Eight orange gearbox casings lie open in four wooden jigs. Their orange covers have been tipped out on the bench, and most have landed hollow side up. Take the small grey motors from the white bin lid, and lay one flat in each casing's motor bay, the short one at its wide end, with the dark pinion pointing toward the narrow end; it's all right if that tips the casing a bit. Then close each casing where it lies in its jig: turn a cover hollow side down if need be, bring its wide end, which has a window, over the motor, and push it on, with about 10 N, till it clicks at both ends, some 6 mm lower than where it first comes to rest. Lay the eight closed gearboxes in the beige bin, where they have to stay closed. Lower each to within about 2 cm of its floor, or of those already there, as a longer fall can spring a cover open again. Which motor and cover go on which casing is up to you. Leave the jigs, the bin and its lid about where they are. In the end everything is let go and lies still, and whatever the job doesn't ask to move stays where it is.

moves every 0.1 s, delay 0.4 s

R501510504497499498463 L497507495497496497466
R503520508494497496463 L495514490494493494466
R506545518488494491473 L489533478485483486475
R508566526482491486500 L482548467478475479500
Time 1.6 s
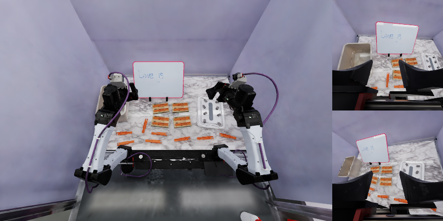C560 R567645367474528592593533516087 L445649371509525596599488494086

R508583531477487483500 L478561455472467472500
R508587533476485481500 L474570449468462469500
R509589533476484480500 L472576446466459467500
R510586530477483480500 L472579444464457466500
R511583530478483480500 L472578442464456466500
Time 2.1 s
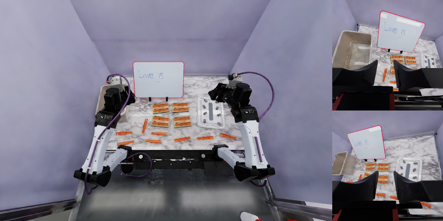C560 R570657373475541588595527515050 L443657365500537593597477509053

R513583531478483480500 L478576441464458465500
R514577531480485481500 L484574440465460463500
R515567532484486482500 L489572440466462463500
R513548526491489485500 L493570442467464462500
R512535520496492489500 L497568444468466462500
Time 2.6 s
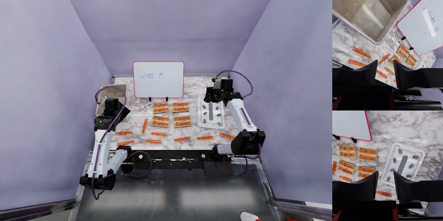C560 R573695385474575561596513524050 L431683347481573566565459564053

R508515514500495493500 L499562452472471465500
R504503514504496496500 L501556459477477469500
R503497512504498497500 L504541473486487479500
R502496511504499498500 L503530484493494487500
R502496509503499498500 L503517494499500494500
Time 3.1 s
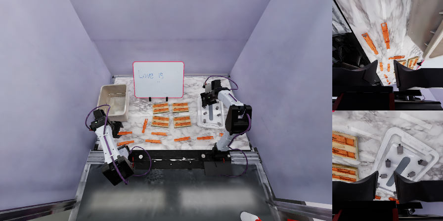C560 R577722392481591537594505535050 L421711326494598520501480598053

R501496508503499498500 L503508499501501497500
R501497507 L504503499501501497500
R501497507 L506501498500501497500
R501497506 L507500497499501496500
R500497505 L508500496499501496500
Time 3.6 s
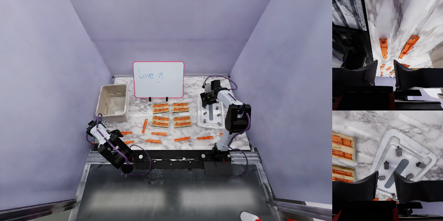C560 R578723393482590539593503537050 L420727317513599503481500598053

R500497504 L508500496499501496500
R499498504 L508500496499501496500
R499499502 L507499496499500497500
L505499496
L504499497
